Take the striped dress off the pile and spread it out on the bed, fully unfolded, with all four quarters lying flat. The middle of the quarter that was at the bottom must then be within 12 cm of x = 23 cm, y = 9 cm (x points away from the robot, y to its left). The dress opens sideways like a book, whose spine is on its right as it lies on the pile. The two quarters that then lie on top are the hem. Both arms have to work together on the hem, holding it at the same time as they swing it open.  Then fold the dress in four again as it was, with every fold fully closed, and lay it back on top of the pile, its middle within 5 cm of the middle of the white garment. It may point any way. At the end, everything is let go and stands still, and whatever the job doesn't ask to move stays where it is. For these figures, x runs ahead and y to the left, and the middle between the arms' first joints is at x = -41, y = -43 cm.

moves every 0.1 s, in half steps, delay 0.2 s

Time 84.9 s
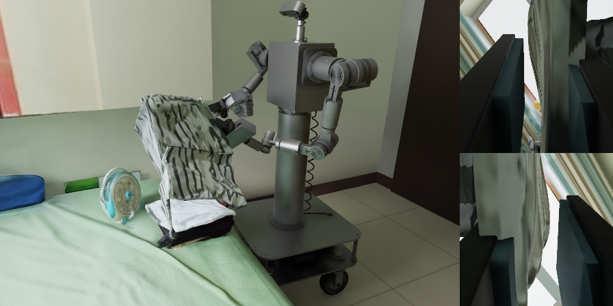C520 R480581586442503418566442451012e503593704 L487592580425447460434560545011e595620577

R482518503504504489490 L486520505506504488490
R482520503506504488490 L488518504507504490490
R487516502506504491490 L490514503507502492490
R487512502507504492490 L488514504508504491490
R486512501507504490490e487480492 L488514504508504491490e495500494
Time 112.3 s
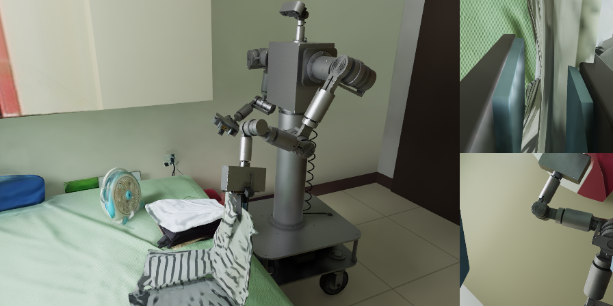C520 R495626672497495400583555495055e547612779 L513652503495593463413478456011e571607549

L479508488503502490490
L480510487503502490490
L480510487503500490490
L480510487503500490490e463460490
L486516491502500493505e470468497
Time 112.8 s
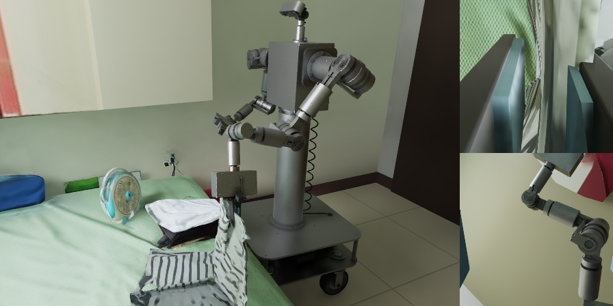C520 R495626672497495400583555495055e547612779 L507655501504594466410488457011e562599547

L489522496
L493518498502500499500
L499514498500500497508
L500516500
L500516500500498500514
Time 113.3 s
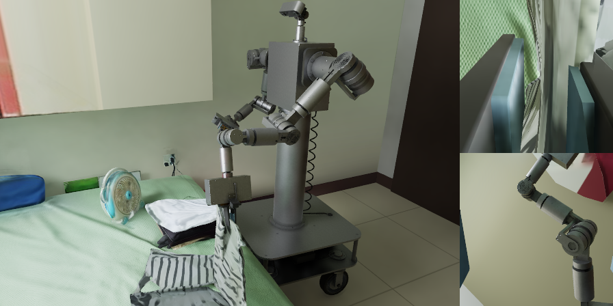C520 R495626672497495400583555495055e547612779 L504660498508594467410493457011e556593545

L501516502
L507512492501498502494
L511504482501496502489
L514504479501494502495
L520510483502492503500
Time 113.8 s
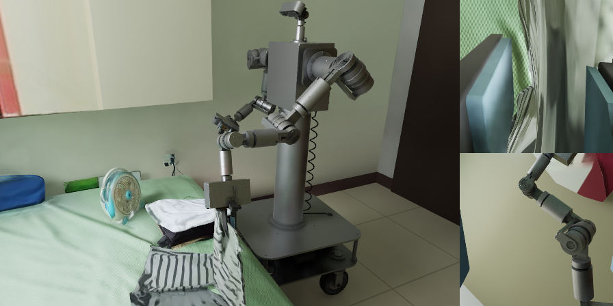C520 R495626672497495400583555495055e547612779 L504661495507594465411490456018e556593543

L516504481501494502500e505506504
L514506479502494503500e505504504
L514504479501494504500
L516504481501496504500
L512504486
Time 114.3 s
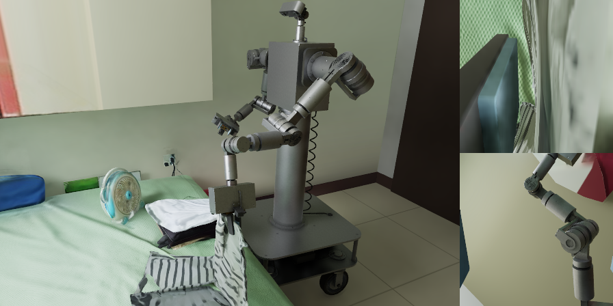C520 R495626672497495400583555495055e547612779 L508664491507595468413490452015e558594542

L511502484500498500507
L510502480501498502507
L512502479500498503500
L512502479e499500506
L510502483500498500500e495496506
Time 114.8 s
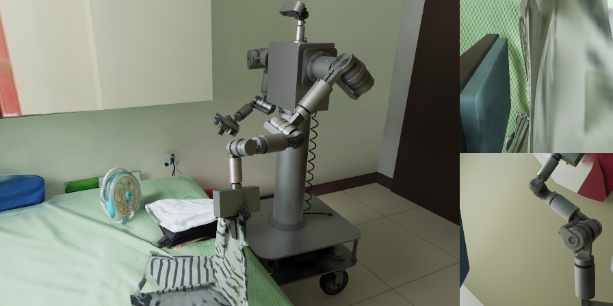C520 R495626672497495400583555495055e547612779 L511664486505595469414489451022e561595541

L504500495
L503500490498498504516
L506502488498498504516
L509502488498500501505
L506500491
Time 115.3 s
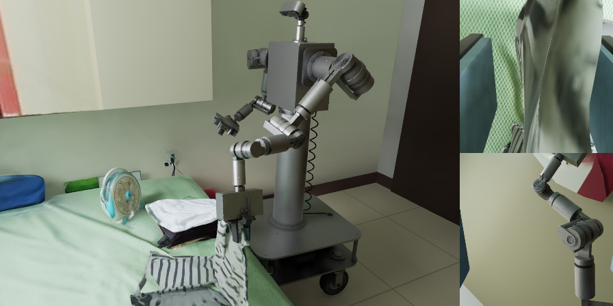C520 R495626672497495400583555495055e547612779 L513665482504595468415487450035e561596541

L505500496496498505516
L503500500496498508516
L506502505496500508521e510520530
L508500504496500508516e511520534
L509502506498500507505
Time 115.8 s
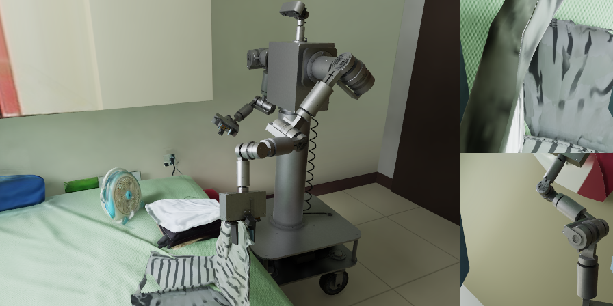C520 R495626672497495400583555495055e547612779 L515665480500594465415481450059e564599543

L507502502
L505502504500498503512
L505500504498498504512
L506502505
L505502504500500503500
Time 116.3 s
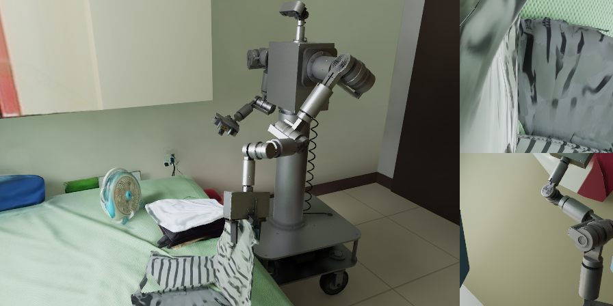C520 R495626672497495400583555495055e547612779 L516664481495593463417476450079e567603548

L504502502
L505502504500500503500
L505500504
L506502501497500502500
L504502502
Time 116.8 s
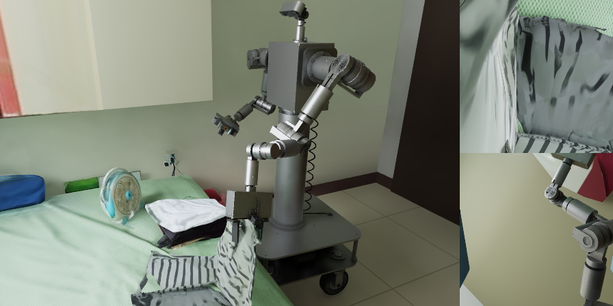C520 R495626672497495400583555495055e547612779 L517665482493592462417474451081e569605551

L505502504500498503500
L504500502
L504500502
L504500502500500503500
L504502502
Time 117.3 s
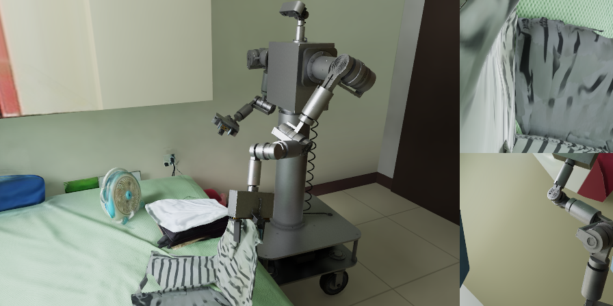C520 R495626672497495400583555495055e547612779 L518665482491591461418471451081e571607553

L504502502498500501500
hold
hold
hold
hold
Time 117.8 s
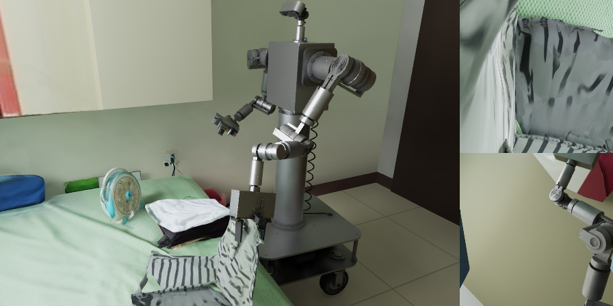C520 R495626672497495400583555495055e547612779 L519665483490591460418470451081e573608554

L512498499496500505500
L523496498493500508500
L530500500492500506500
L527500500492502509500
L527500500493502508500
L519500498
L516504505496498505500
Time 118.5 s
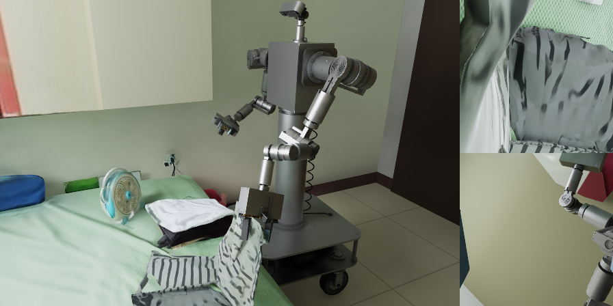C520 R495626672497495400583555495055e547612779 L525664482483587454420460455081e580613559

L522504509493498508500
L527508512495498506500
L527508512496496508500
L527508512494496509500e551516514
L520508510495498506500e548516504
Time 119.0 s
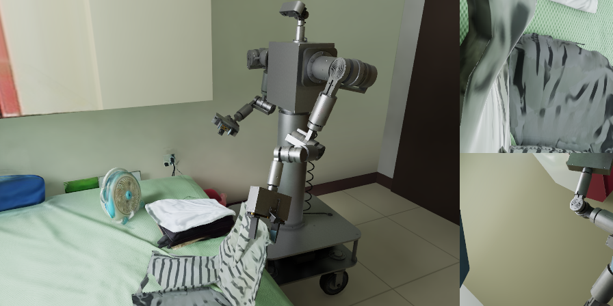C520 R495626672497495400583555495055e547612779 L530665484478584450423453456081e588616565

L520510507497500502500
L520512510498498504500
L524514512498498507500
L522514513498498507500e554510502
L524514512496498505500e556510495
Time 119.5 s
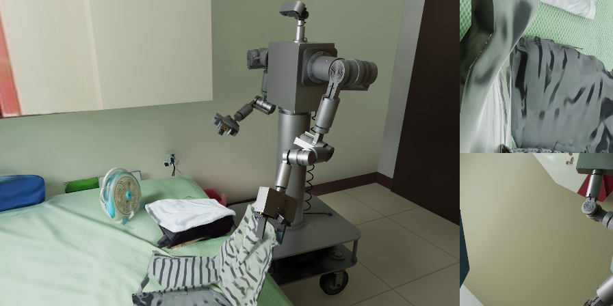C520 R495626672497495400583555495055e547612779 L536667487474580446427447456081e598619569

L523512510496500505500
L523516510
L520518510502500503500
L519518508e551504482
L522520509500500503500e556502478
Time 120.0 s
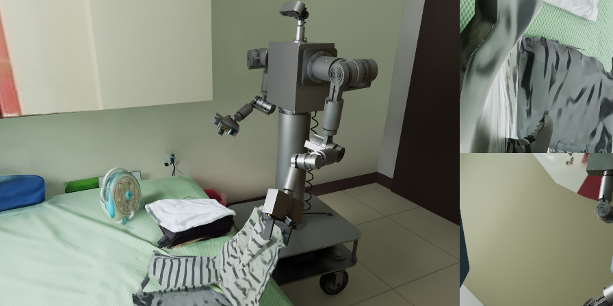C520 R495626672497495400583555495055e547612779 L541671490470578444431442457081e609621571

L522518509498502504500
L522518509
L519518508502500503500
L516520508e542498473
L519522508503500500500e545496466
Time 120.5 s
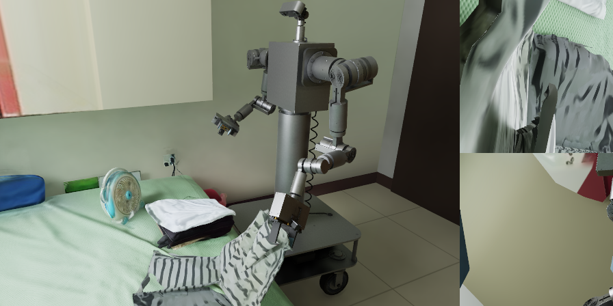C520 R495626672497495400583555495055e547612779 L546675492467577445433440456081e620621569

L517522510503504500500
L517522510504502502500
L516520508
L515520506501502502500
L514522509504502502500e545486444
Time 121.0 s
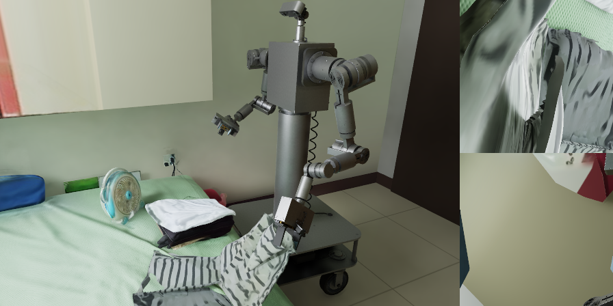C520 R495626672497495400583555495055e547612779 L550681494465577447434439455081e630619562

L516522508504502502500e542484439
L515522506
L516524508503502500500
L516522508504502502500e526486461
L515522506504502502500e524484455
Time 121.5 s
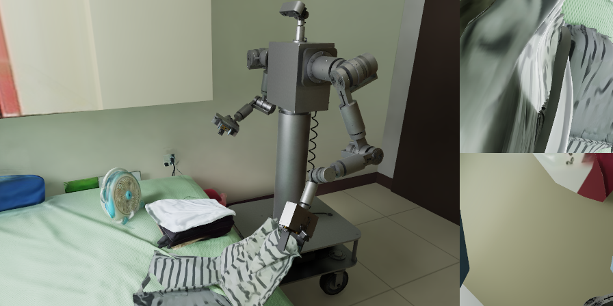C520 R495626672497495400583555495055e547612779 L554687496462578450435439454081e639617553

L512524506504504502500
L512524506
L512522506503502500500
L510520507504502502500e511486462
L509518506e510486460
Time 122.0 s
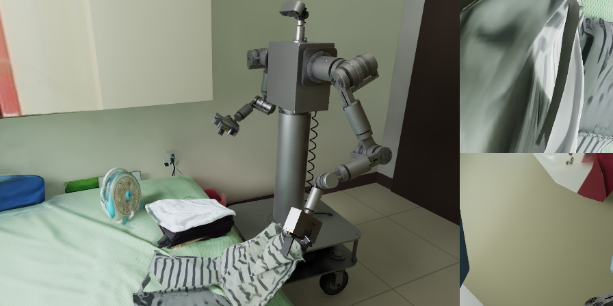C520 R495626672497495400583555495055e547612779 L557693498460579453436439453081e643614547

L508516504503502500500
L505514504
L507514502501502502500
L505514504e502488469
L505512504e498488461
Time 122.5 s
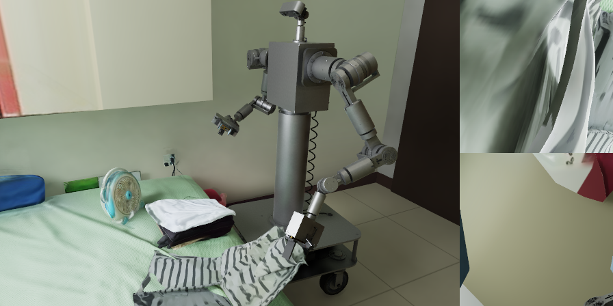C520 R495626672497495400583555495055e547612779 L559698500458580456436440452081e644611540

L502508503502504499500
L501508502
L503508500
L504508502501500502500
L501506502e497490472
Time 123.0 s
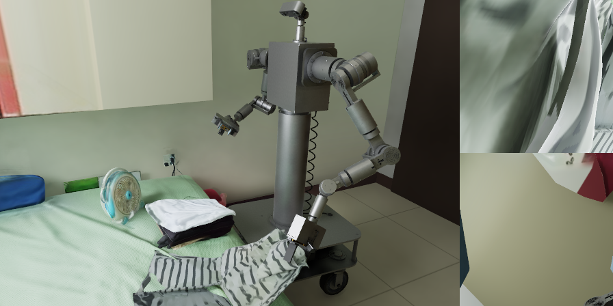C520 R495626672497495400583555495055e547612779 L561701501457580458435441453081e644609535

L503506500e495488466
L501506502
L501506502501502502500
L501504502
L503504500e496492481
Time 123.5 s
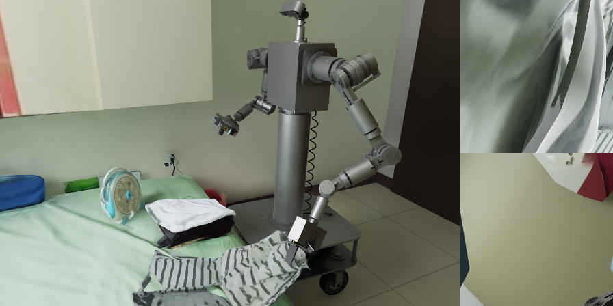C520 R495626672497495400583555495055e547612779 L561703501456580459436440452081e644608531

L501504502e492492476
L501504502
L501504502
L501504502
L501504502503502500500e495494484
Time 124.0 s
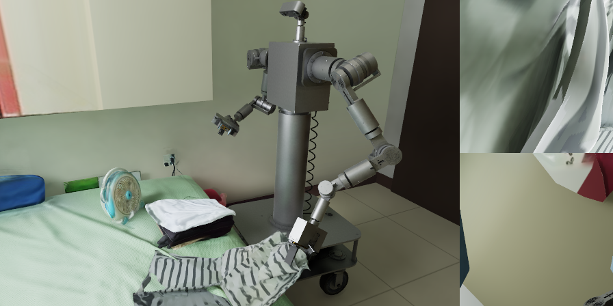C520 R495626672497495400583555495055e547612779 L562704501456580459436440452081e643607528

L501504502e494492479
L502504499
L500504500
hold
hold
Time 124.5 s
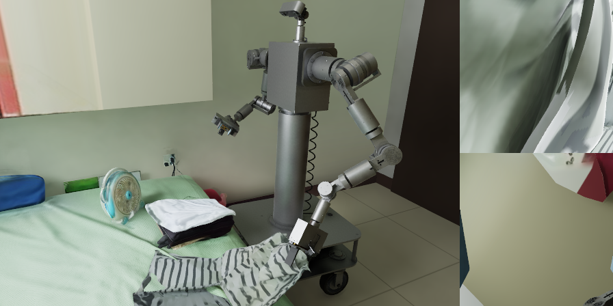C520 R495626672497495400583555495055e547612779 L562705502456580460435441452081e642607527

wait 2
L506510501500500503500
L510522503498500504500
L512526503500500503500
L511526504501502504500
L512526503499502506500
